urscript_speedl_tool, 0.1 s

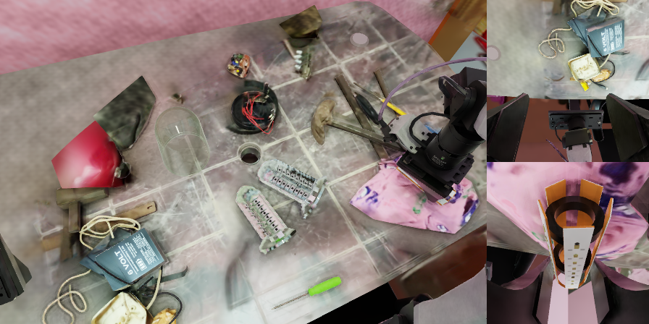R 379 655 251, 4 100 -2, 68 -1 73, 40. L -294 419 42, -15 89 42, 93 -2 37, 87. Camera 725, 0 91 42, 100 0 0

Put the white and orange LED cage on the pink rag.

speedl(in_tool([0.001, 0.006, -0.001, -0.01, 0.04, 0.00]), a=5) # right
rq_move(80) # right
speedl(in_tool([0.000, 0.000, 0.000, 0.00, 0.00, 0.00]), a=5) # left
rq_move(0) # left
